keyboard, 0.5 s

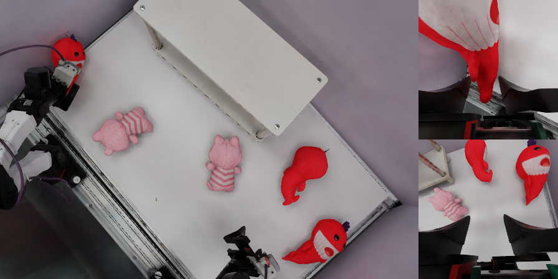R 124 1021 -241, 63 54 56, 56 17 -81, 84. L -533 1152 240, -4 86 50, 82 32 -47, 72. Camera 1191, 0 100 6, 100 0 0

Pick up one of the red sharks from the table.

L> x54
